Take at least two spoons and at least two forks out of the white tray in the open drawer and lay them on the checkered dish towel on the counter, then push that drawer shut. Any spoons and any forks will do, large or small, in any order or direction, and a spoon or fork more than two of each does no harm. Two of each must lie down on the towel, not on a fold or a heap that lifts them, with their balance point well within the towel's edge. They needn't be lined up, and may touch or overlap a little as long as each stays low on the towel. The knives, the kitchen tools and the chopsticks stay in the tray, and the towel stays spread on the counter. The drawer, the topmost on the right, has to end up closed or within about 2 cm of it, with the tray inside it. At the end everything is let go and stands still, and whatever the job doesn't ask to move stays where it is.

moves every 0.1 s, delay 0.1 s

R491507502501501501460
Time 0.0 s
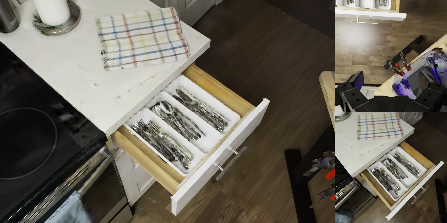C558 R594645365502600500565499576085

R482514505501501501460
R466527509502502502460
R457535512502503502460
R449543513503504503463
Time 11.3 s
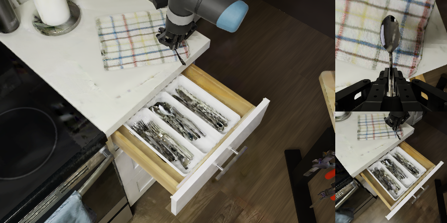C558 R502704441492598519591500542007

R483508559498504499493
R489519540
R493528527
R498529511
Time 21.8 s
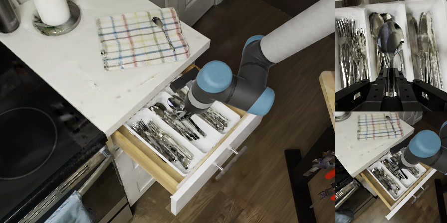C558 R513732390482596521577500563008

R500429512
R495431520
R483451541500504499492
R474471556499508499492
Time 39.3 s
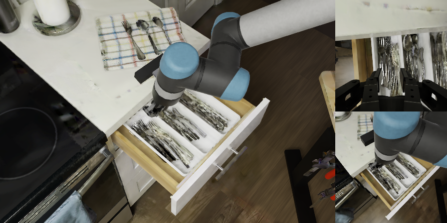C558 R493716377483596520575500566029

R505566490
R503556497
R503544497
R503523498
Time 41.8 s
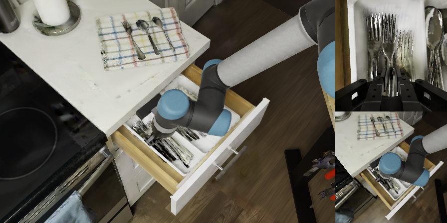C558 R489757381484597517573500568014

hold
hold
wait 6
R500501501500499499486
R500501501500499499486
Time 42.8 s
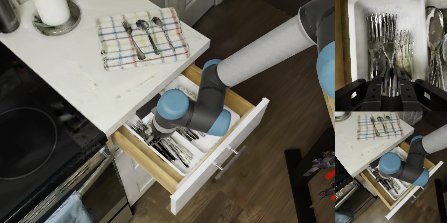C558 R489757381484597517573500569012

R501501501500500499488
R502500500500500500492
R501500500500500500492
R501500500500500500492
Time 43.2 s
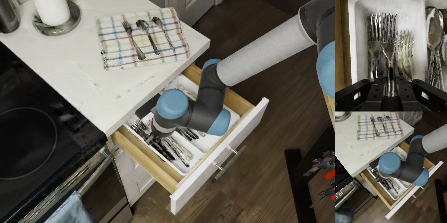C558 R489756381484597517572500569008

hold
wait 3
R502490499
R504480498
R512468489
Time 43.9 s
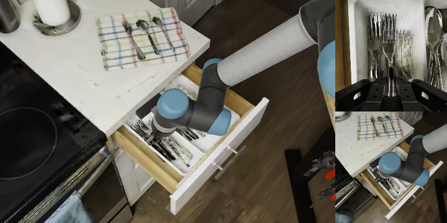C558 R490754381484597517573500569008

R519462481
R522462477
R519465480
R510478488
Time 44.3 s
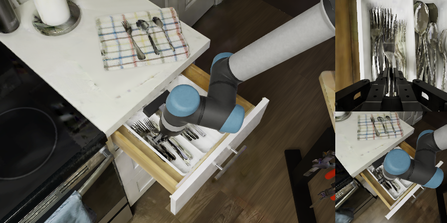C558 R498743374485597517573500569008

R503488495
R498495499
R498496499
R499497499
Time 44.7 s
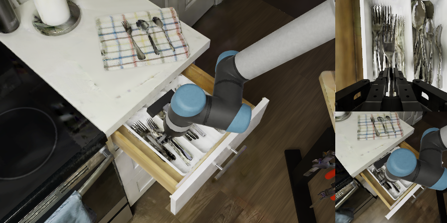C558 R499740373484597517573500569008

R499498500
R499498500
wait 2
R500486500
R500473501
R502450502
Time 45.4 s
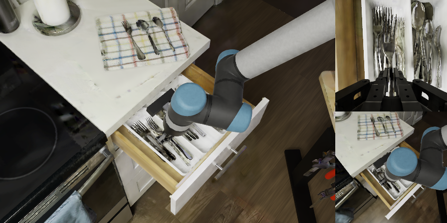C558 R498736373484597517573500569008

R503438503
R500429512
R495431520
R482452541500504500492
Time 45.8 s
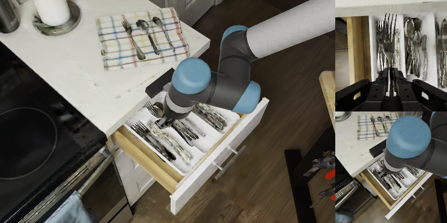C558 R498712376484597517573500569008

R472472555500509500492
R465493567500511500492
R464499567500510500492
R464504567500509500492
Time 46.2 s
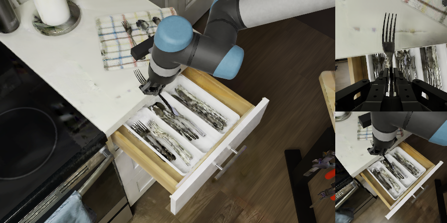C558 R487704398485597519580501560008

R464504567500509500492
R465505567500509500492
R464506568500509500492
R464507568500510500492
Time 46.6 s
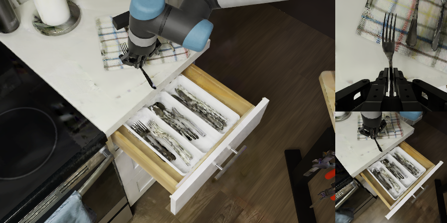C558 R473703422486597521586502551008

R464507568499510499492
R469509560499510499492
R473511554499509499492
R482522537500506500492
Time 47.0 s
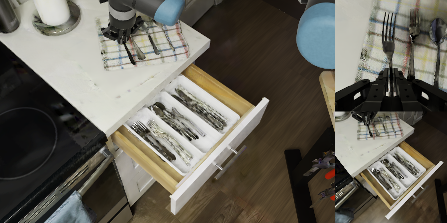C558 R461704445488597523592502540008

R488531526
R496532511
R499525506
R502516502
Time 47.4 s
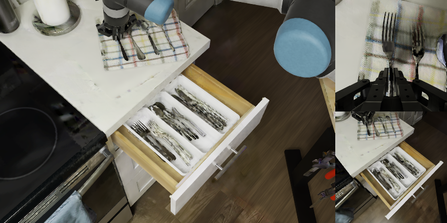C558 R458712451488597523592502538008

R501510502
R501507501
R502507501
R502508501
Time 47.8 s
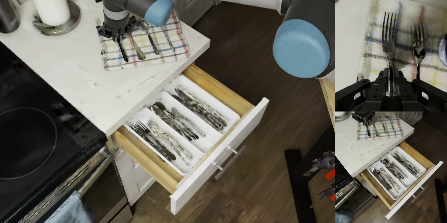C558 R457713451488597523592502538008

R502507501
R501504501
R501502500
hold
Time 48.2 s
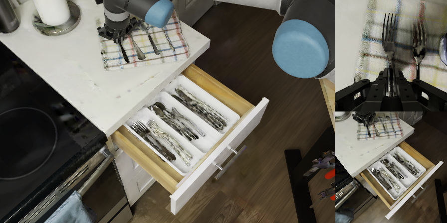C558 R458714451489597523592502538008

hold
R500500500500500500514
R500500500500500500509
R500500500500500500509
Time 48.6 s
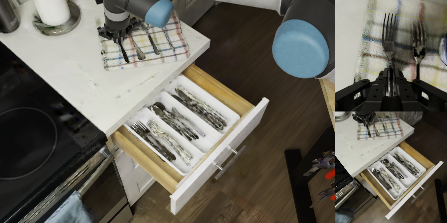C558 R458714451489597523592502538018

hold
hold
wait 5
R502489498
R503477497
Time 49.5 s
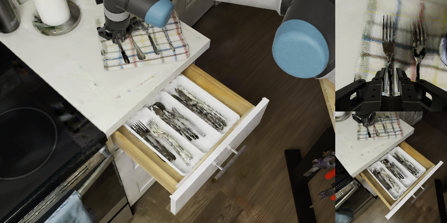C558 R458714451489597523592502538017

R517473481500496500500
R530476466501492500500
R543484450502489501500
R544489447502489502500
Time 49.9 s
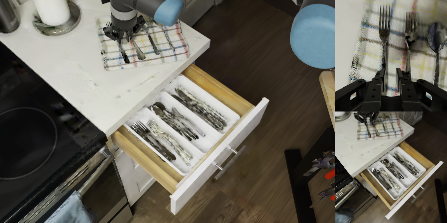C558 R468707441488597523589501545017

R546496445502489501500
R545496445502489501500
R546496445502489501500
R546496445502489502500
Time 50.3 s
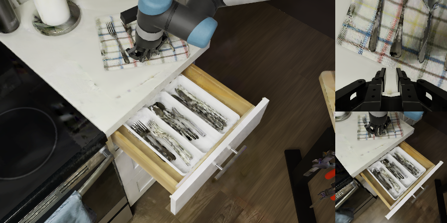C558 R485708421484596522582500557017

R546496445502489502500
R546497445502488502500
R547499446502488501500
R548502446502488501500
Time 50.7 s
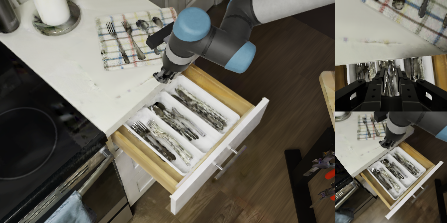C558 R502708401480595522573500568017

R548506447501493501500
R549508448500497501500
R549511450
R550513451
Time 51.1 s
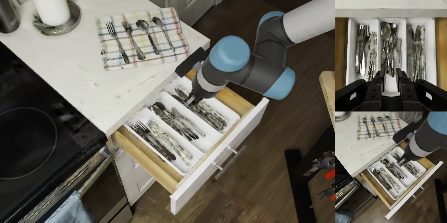C558 R520712382479595521569500572017

R550515452
R550515452
R550517452
R550518452
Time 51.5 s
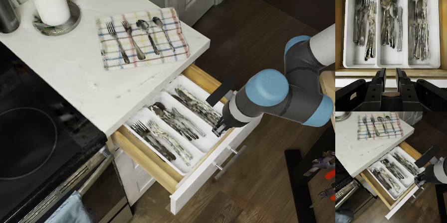C558 R539719364479595521569500572017

R542527460
R534534467
R520546480
R512551488
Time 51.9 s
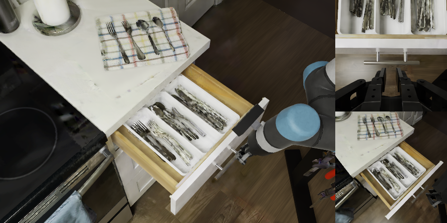C558 R552731351478595521569500573017

R503556497
R501556500
R499547501
R499538501
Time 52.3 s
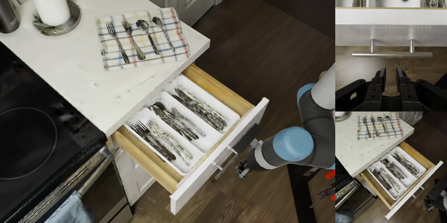C558 R553752351478595521569500573017

R498520500
R499508500
hold
hold
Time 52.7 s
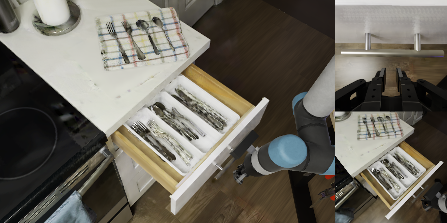C558 R553757351478595521569500573017

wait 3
R494499504
R490499509
R487500512
R488501512
R486501513501500500500
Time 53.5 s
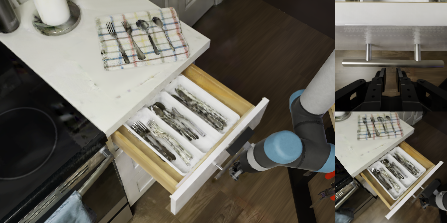C558 R549756354477595521569500573017

R485501515
R479502521502500502500
R474502525503500503500
R468502531504500504500
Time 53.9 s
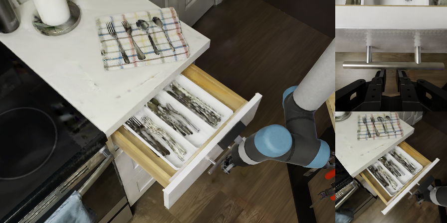C558 R541756361475594523569500573017

R466502533504500504500
R464502535504500505500
R464502534504500505500
R464502534505501505500
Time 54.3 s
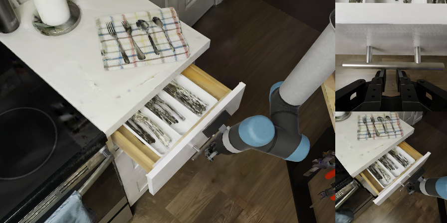C558 R529756373470591528569500573017

R464502534505501504500
R465502534505500504500
R465502534504500504500
R469503531503500504500
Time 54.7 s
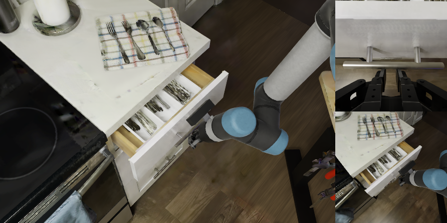C558 R516757385465587534569500573017

R472503528502500503500
R476503524
R477502522
R480503520
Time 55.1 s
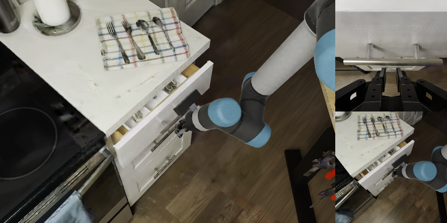C558 R506756395462586535569500573017

R481503520
R485504516
R488504512
R492504509
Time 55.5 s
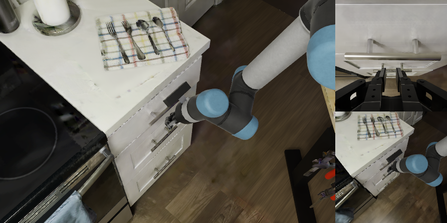C558 R500756401462585535569501573017

R492504509
R496504506
R499504502
R502504500
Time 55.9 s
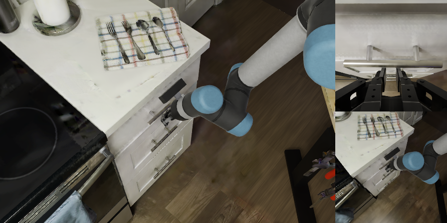C558 R497756403462585535569501573017

R502504500
R501503500
hold
hold
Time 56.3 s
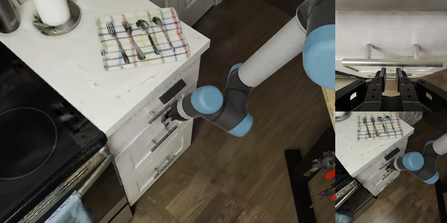C558 R497757403462586535569500573017

hold
hold
R506495494500500500540
R512491489500500500540
R522482480501500500540
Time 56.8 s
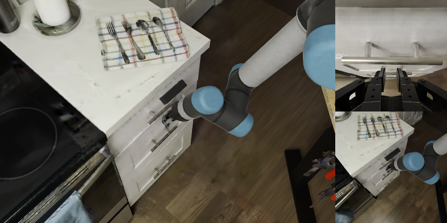C558 R500757401463586535569500573032

R526477475501500501540
R524476475501500501540
R518480480500500501528
R508487490500500501516
